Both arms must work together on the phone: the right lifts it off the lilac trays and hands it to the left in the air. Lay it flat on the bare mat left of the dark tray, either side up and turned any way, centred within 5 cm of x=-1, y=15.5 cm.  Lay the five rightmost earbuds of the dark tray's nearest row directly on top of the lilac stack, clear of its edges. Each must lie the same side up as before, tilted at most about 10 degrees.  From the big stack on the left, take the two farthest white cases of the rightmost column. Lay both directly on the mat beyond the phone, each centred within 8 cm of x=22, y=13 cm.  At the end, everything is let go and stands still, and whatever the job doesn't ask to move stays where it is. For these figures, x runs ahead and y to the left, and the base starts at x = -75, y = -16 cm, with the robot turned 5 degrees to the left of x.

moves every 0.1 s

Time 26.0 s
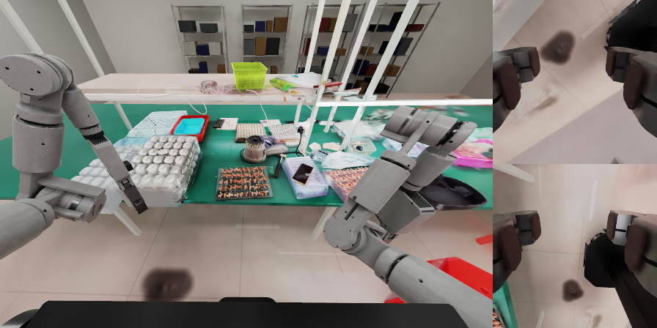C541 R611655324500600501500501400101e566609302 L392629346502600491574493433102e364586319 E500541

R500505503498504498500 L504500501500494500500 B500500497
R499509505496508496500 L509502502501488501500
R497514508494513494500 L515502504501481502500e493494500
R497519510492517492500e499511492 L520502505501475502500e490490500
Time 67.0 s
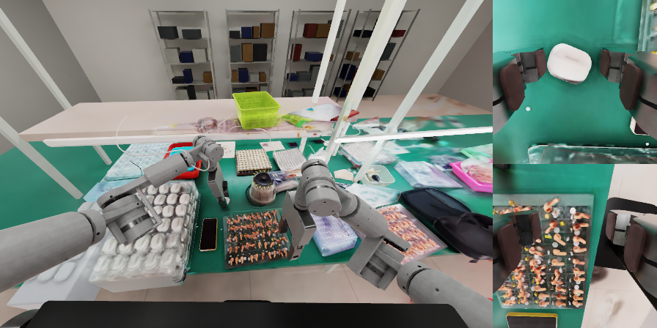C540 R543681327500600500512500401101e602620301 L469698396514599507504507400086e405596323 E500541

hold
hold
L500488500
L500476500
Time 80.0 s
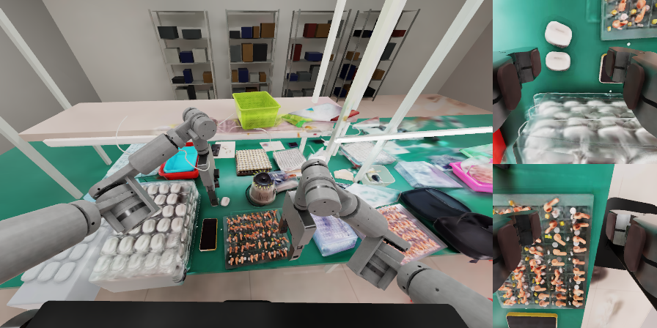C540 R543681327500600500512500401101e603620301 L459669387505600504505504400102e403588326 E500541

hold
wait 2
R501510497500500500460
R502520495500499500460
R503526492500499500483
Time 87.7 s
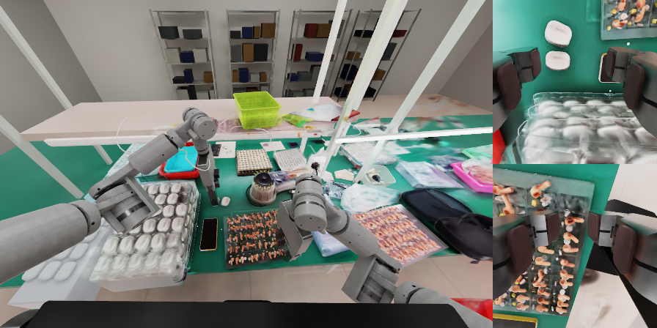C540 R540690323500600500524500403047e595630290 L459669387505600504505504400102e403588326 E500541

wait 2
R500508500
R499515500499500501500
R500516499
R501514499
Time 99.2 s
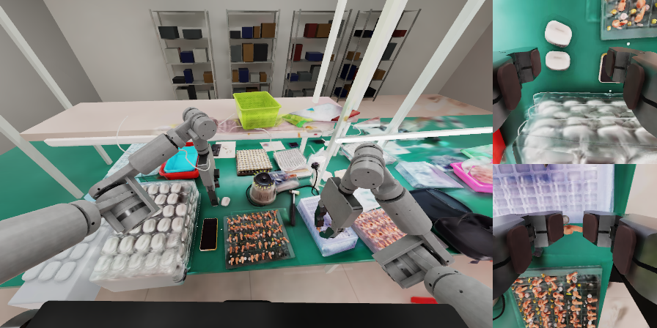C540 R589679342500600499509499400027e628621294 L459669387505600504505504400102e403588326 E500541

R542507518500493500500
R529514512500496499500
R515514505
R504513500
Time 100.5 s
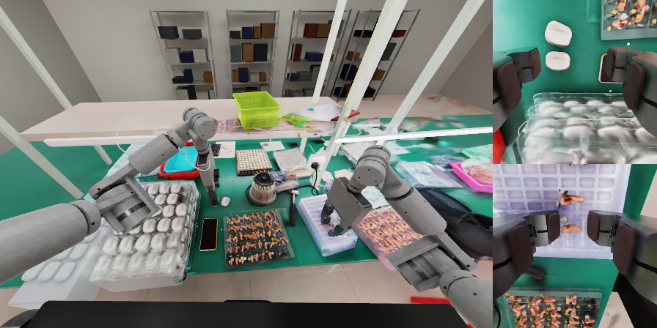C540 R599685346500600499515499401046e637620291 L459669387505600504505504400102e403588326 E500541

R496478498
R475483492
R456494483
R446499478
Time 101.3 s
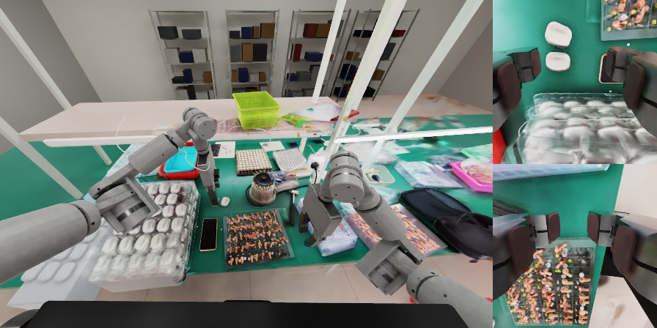C540 R562680332500600500508500400046e609625295 L459669387505600504505504400102e403588326 E500541

R440504475500510501500
R442504475500511501500
R443504475500511501500
R448509481499506500500
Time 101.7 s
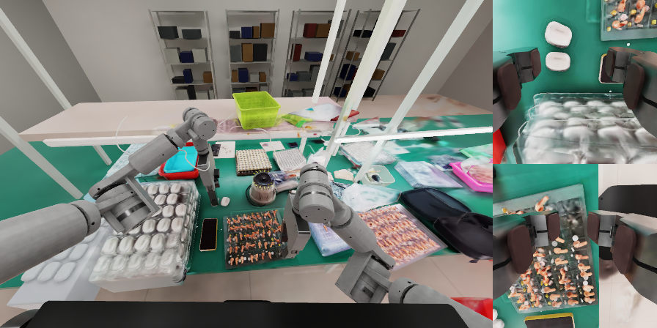C540 R538682323500600500492500400046e590628292 L459669387505600504505504400102e403588326 E500541

R454513488499502500500
R473517493e496498501
R491520497e512501502
R501512500
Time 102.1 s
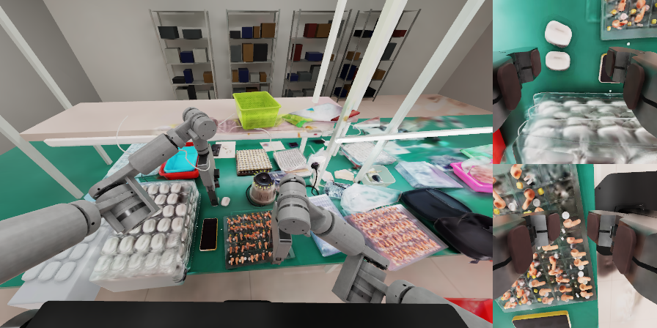C540 R528689320499600499490499400046e586628291 L459669387505600504505504400102e403588326 E500541

R501503500
hold
hold
R499508500
R498515500
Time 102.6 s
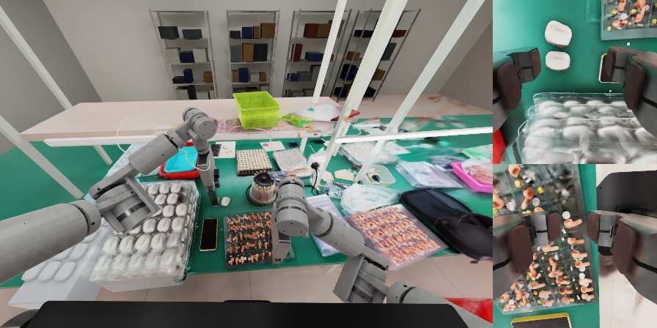C540 R527691321499600500490499400046e587628291 L459669387505600504505504400102e403588326 E500541

R500516499
R500514499
R501510500e509498504
R501507500e509497506
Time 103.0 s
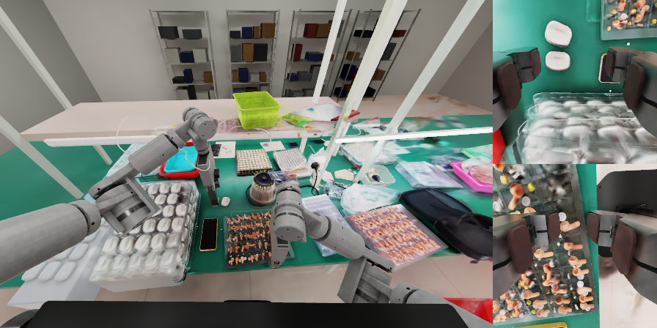C540 R527697320499600499490499400046e590629290 L459669387505600504505504400102e403588326 E500541

R502504502
hold
R500501500501500499487
R500502500501500499487
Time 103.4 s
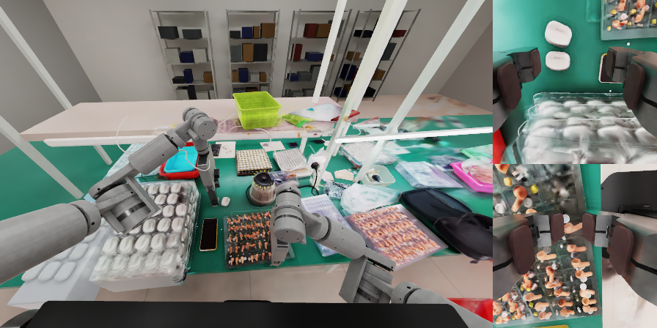C540 R528698321500600500490500400033e591629291 L459669387505600504505504400102e403588326 E500541

R500502499500500500493e506497505
Re507496506
R501499502
hold
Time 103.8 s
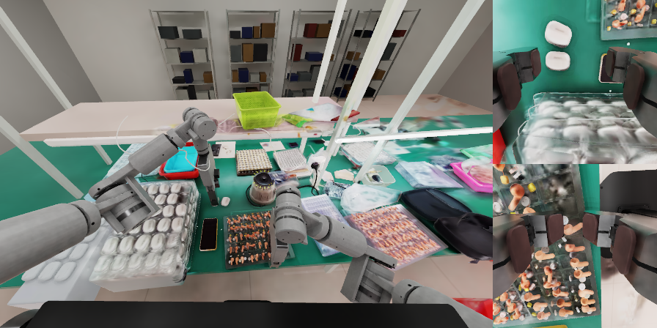C540 R527698320500600500490500400027e592628292 L459669387505600504505504400102e403588326 E500541

hold
hold
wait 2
R500491500
R500482500
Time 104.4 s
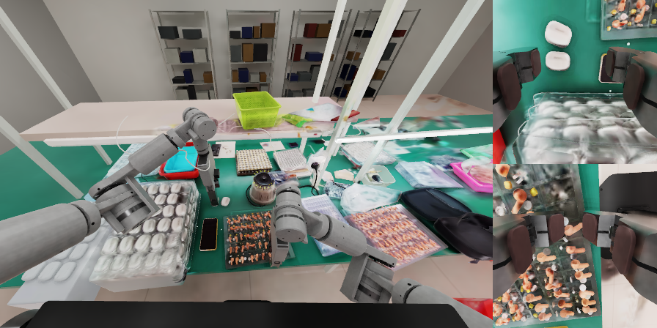C540 R528696320501600500490500401027e592627293 L459669387505600504505504400102e403588326 E500541

R511476502
R523474504
R524481505
R524489505
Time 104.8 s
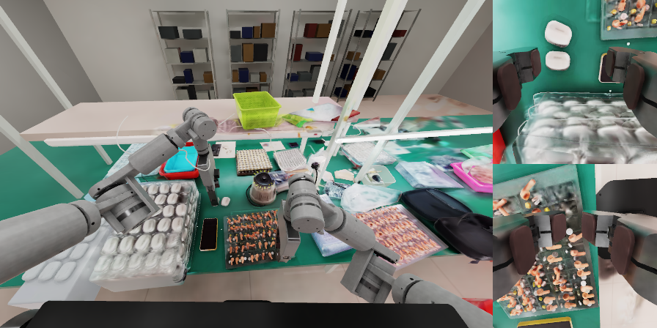C540 R536687321500600500490500401027e595626295 L459669387505600504505504400102e403588326 E500541

R513495502
R503499501
hold
hold
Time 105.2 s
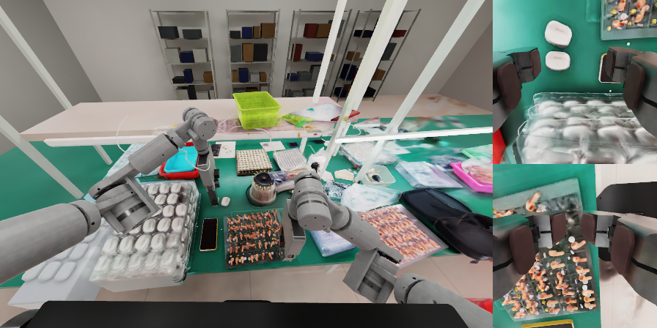C540 R539687322501600500489500401027e597626295 L459669387505600504505504400102e403588326 E500541

R495499499500495500520
R491499498500489500520
R489499499500486500505
R487499499500484500500
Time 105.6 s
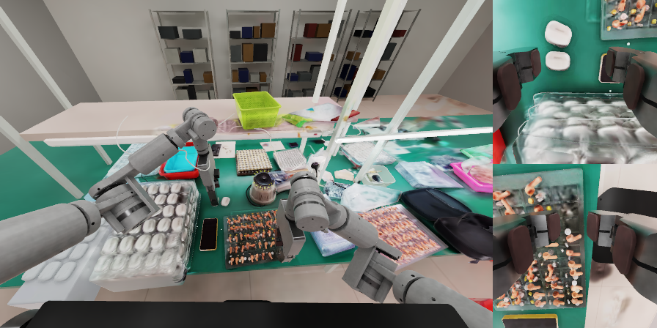C540 R535686321500600500507500400046e596624297 L459669387505600504505504400102e403588326 E500541

R486499499500484500500
R486499498500484500500
R487500498500484500500
R487500499500485500500
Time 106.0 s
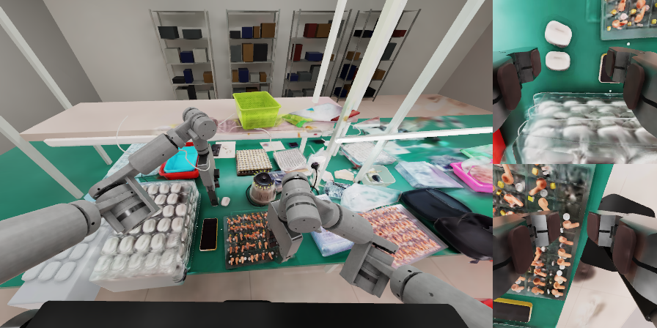C540 R529686320500600499532500405046e594621299 L459669387505600504505504400102e403588326 E500541

R492507500500491500500
R497515500500497500500
R499510500
R501502499
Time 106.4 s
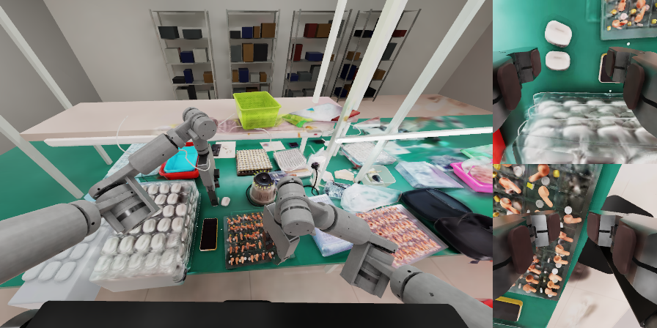C540 R527690320500600499537500407046e594621299 L459669387505600504505504400102e403588326 E500541

hold
hold
R499508501501498500500
R498516501501496500500
R500516499
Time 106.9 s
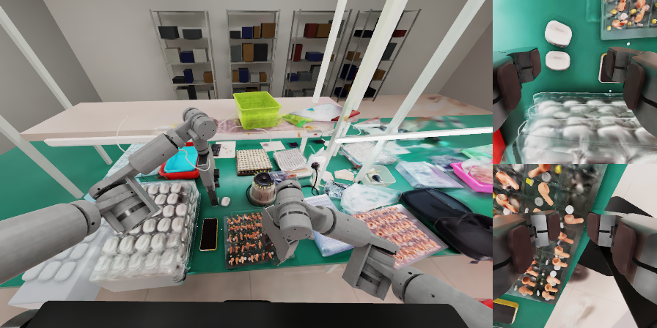C540 R526693321499600500540501409046e595622298 L459669387505600504505504400102e403588326 E500541

R501513499
R501510499
R501507500
R500504500
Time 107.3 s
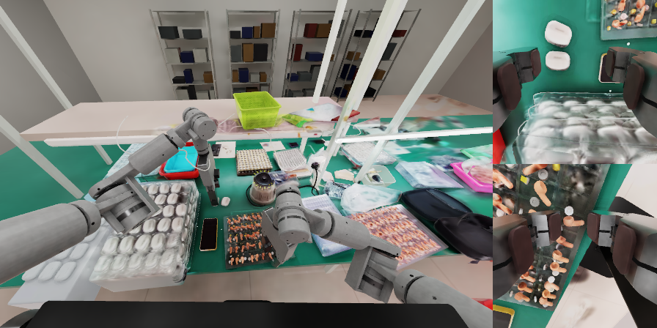C540 R526697321499600501541501409045e596623297 L459669387505600504505504400102e403588326 E500541

hold
R501501499500500499487
R501503499500500499487
R500502500500500500496
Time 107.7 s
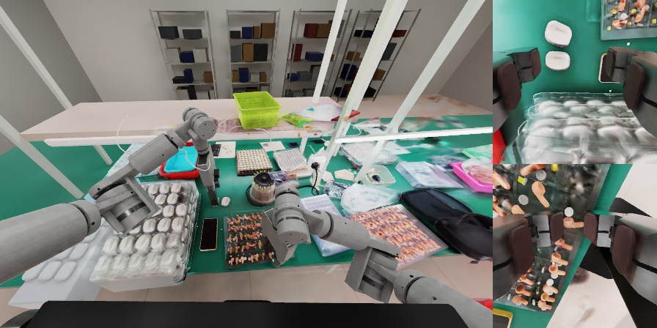C540 R526698321500600501541500409029e596624297 L459669387505600504505504400102e403588326 E500541

R500500500500500500494
R500500500500500500507
hold
hold
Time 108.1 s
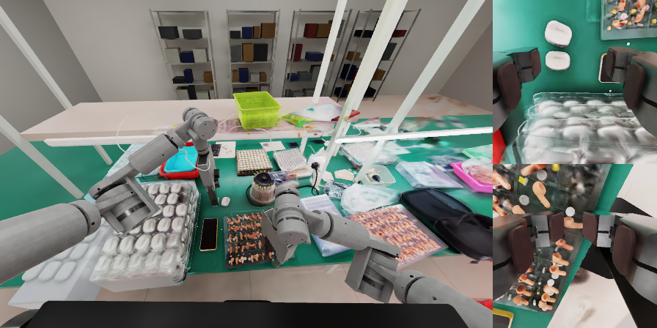C540 R526698321500600501541501409027e596624297 L459669387505600504505504400102e403588326 E500541

hold
hold
hold
hold
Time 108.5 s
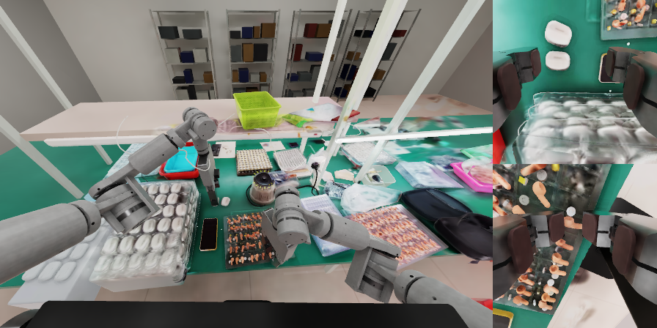C540 R526698321500600501541501409027e596624297 L459669387505600504505504400102e403588326 E500541

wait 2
R499494499
R500488499
R502482500
R503476501
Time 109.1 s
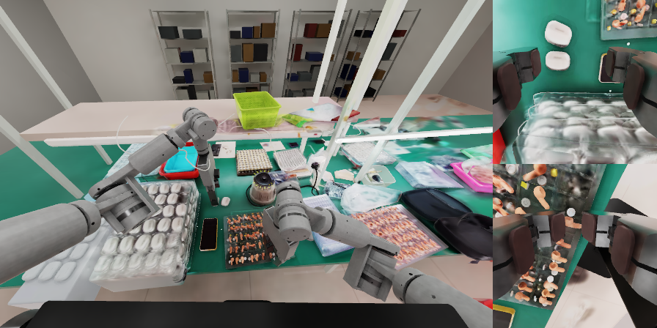C540 R528693320501600500540500408027e596622298 L459669387505600504505504400102e403588326 E500541

R515479503
R526485505
R524490505
R517493504
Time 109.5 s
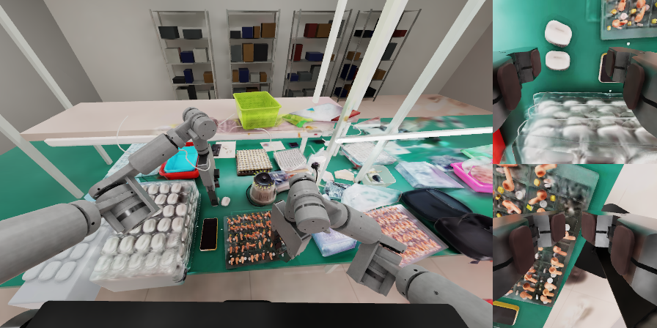C540 R536687321500600500540500408027e600621300 L459669387505600504505504400102e403588326 E500541

R509497501
R502499500
hold
hold
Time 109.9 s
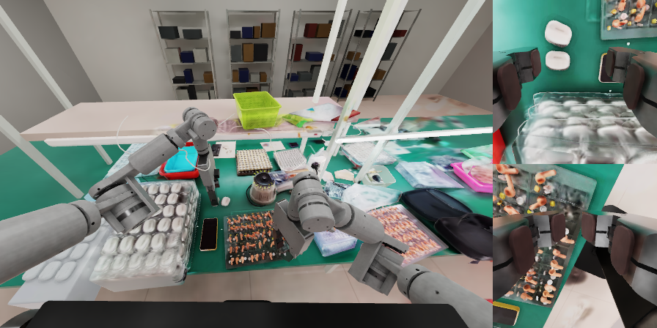C540 R538686322501600500540500408027e601621300 L459669387505600504505504400102e403588326 E500541

R493500499500506500520
R485500497499513500520
R479499495499516500505
R477499495500518500500
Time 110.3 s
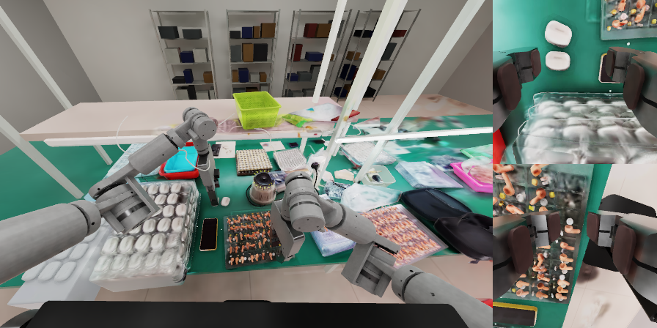C540 R531686321500600500521500402046e595622299 L459669387505600504505504400102e403588326 E500541

R484508496500512501500
R492516497499505501500
R498511498
R500503499
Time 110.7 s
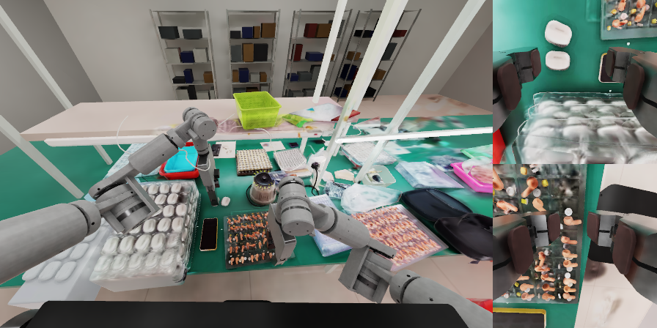C540 R528690320500600499513499401046e592624297 L459669387505600504505504400102e403588326 E500541

hold
hold
R501504501501506500500
R501508501501511500500
R501514499500508500500
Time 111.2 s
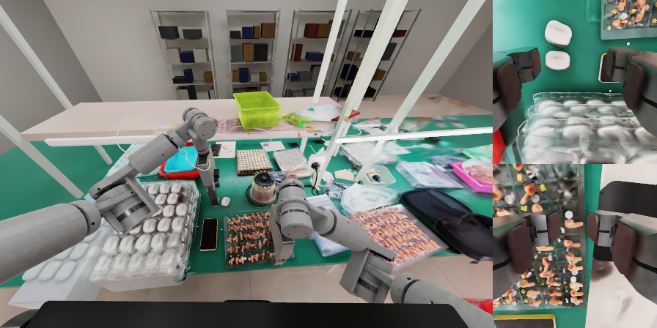C540 R528692320500600500503500400046e593625295 L459669387505600504505504400102e403588326 E500541

R501518500500504500500
R501514499
R501509499
R500504500
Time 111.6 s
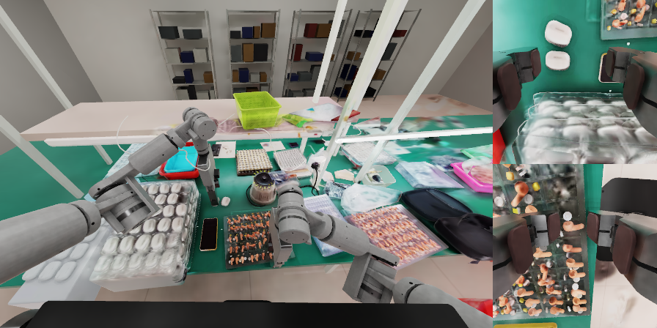C540 R528697320499600500500500400046e594627293 L459669387505600504505504400102e403588326 E500541

hold
R500502500500500500487
R501503500500500500487e503497504
R501501500500500499492e503496504
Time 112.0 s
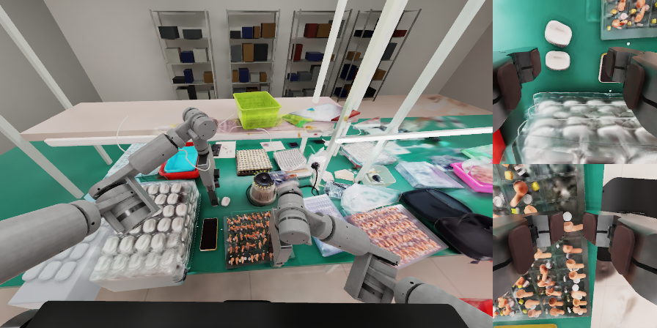C540 R528698320499600500500500400032e595627293 L459669387505600504505504400102e403588326 E500541

R501500501500500499495
R499500500500500500505
hold
hold
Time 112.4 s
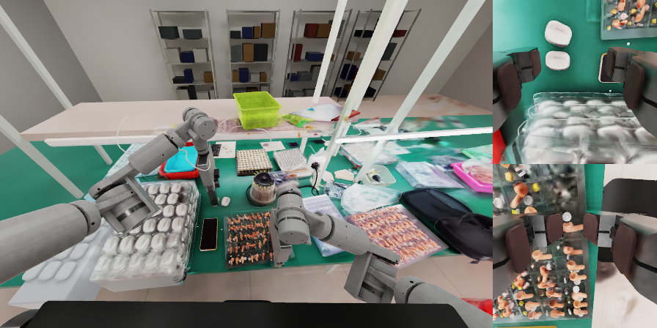C540 R528698320500600500500500400027e595627294 L459669387505600504505504400102e403588326 E500541

hold
hold
hold
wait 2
R500491500
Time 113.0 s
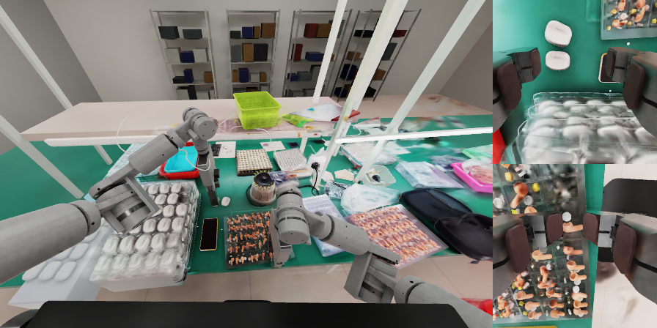C540 R528698320500600500500500400027e595627294 L459669387505600504505504400102e403588326 E500541

R501482500
R512476502
R524473504
R524481505
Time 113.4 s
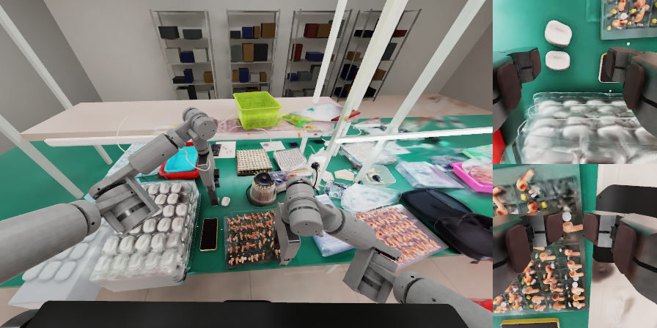C540 R535689321501600500500500400027e596625296 L459669387505600504505504400102e403588326 E500541

R523489505
R513495503
R503498501
hold
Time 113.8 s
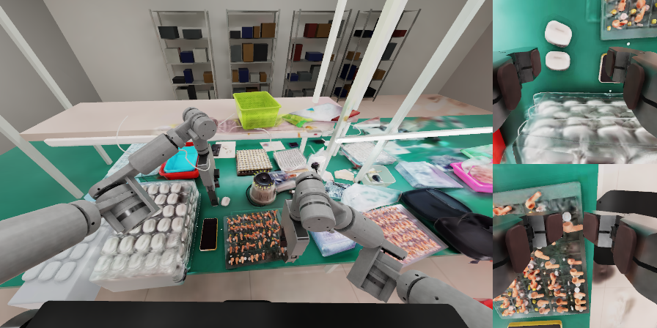C540 R540687321501600500499500400027e600624297 L459669387505600504505504400102e403588326 E500541

hold
R508492506
R517484511
R531483521
R543485530500499500500
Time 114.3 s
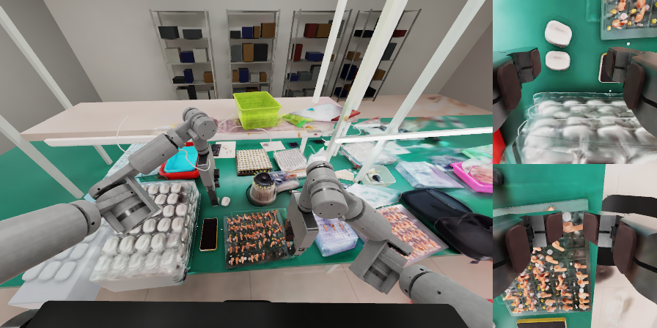C540 R549681327500600499501499400027e606622299 L459669387505600504505504400102e403588326 E500541

R550491535500498500500
R554497536500497500500e537494499
R557500536500497500500e536495497
R555500536500498501500
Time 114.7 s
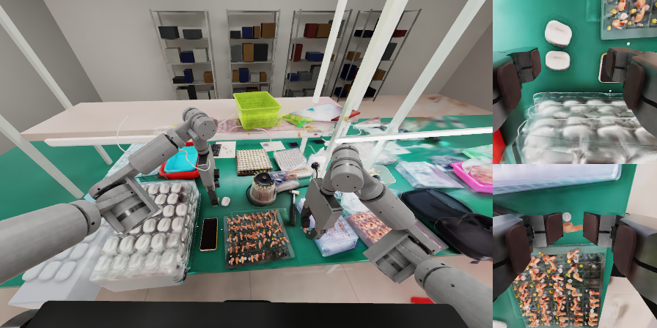C540 R572680342500600499508499400027e621617300 L459669387505600504505504400102e403588326 E500541

R556500536500498500500
R556500536500498500500
R557500536500498500500
R556499536500497499500
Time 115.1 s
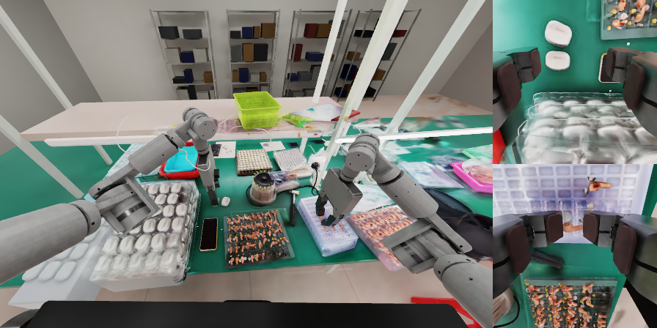C540 R596680357500600499513499401027e635611299 L459669387505600504505504400102e403588326 E500541

R544505527e513492500
R532511520500499500500e507499497
R515514509
R504515502
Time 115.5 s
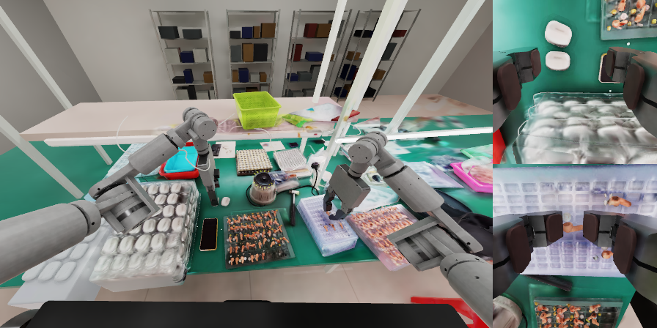C540 R607684365500600499514500401027e639609299 L459669387505600504505504400102e403588326 E500541

R500509499500501500521
R500503499500500500521
R500500500500500500505
hold
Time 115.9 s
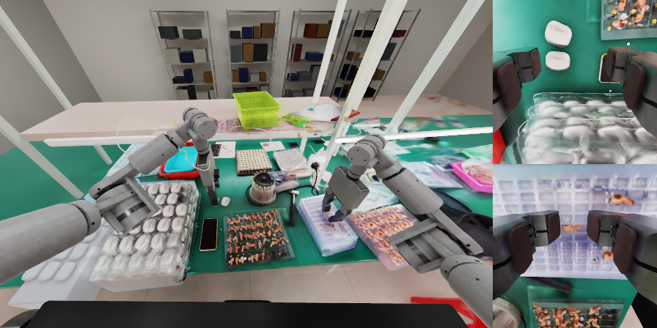C540 R607686364499600499514499401046e639610298 L459669387505600504505504400102e403588326 E500541

hold
hold
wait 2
R499488499
R497477498
